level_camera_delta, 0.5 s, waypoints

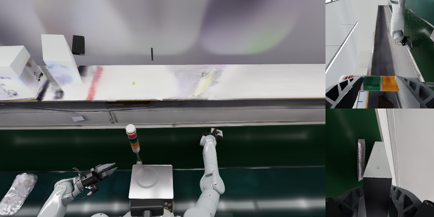R 471 1143 731, 52 56 64, 22 -82 53, 22. L -266 847 335, 87 0 50, 0 100 0, 48. Camera 1235, 0 74 67, 100 -1 0

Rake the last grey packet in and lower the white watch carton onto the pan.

R498510500500499501478 L501499499500501500501
